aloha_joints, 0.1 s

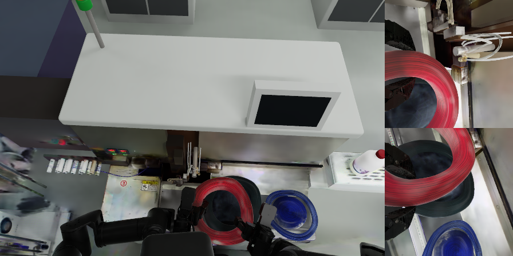R joints -43 -88 104 -148 -101 -21 -56, 242 -261 184, 43 0 -90, -35 -92 -17, 56. L joints -38 31 -83 -120 88 14 75, 341 -62 175, 58 -25 -78, -26 -96 12, 52. Camera 75 -40 1342, 47 -1 -88, -2 -100 -1
[-0.664, 0.533, -1.447, -2.100, 1.536, 0.245, 1.311, 0.55, -0.746, -1.541, 1.815, -2.587, -1.769, -0.371, -0.980, 0.59]

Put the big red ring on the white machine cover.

[-0.637, 0.567, -1.456, -2.145, 1.514, 0.222, 1.332, 0.12, -0.737, -1.528, 1.823, -2.598, -1.752, -0.361, -0.994, 0.15]
